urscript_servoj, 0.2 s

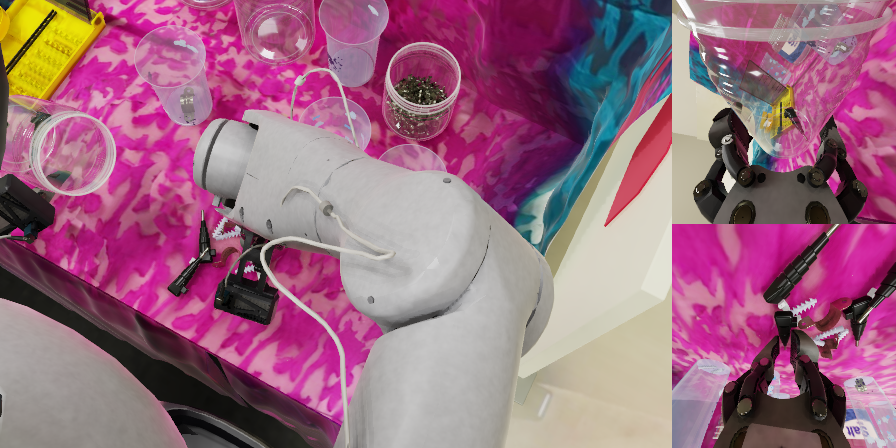R joints 4 -99 -49 -70 -108 -41 -22, 356 32 12, 0 0 -100, -18 98 0, 14. L joints 126 -65 -80 -102 121 37 5, 298 325 104, 99 9 -10, -3 -59 -81, 98. Camera 136 -182 946, 28 15 -95, 48 -88 0
servoj([0.0705, -1.7288, -0.8544, -1.2164, -1.8902, -0.7082, -0.3772]) # right
rq_move(225) # right
servoj([2.1941, -1.1407, -1.3994, -1.7771, 2.1145, 0.6403, 0.0868]) # left
rq_move(47) # left

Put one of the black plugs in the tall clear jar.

servoj([0.0906, -1.7224, -0.8467, -1.2391, -1.8835, -0.7166, -0.3763]) # right
rq_move(255) # right
rq_move(134) # left
